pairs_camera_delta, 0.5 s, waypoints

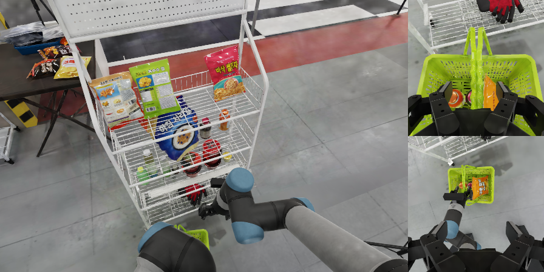R 42 307 861, -22 64 74, 97 9 21, 85. L -142 601 1214, -9 11 99, 99 -5 10, 65. Camera 1634, 0 -66 -76

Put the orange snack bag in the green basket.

R: position x=+0 y=+0 z=+0 rotation rx=+0.1 ry=-0.1 rz=+0.0 grip=-1 | L: position x=+10 y=-12 z=-111 rotation rx=-0.2 ry=+0.1 rz=-0.1 grip=+20
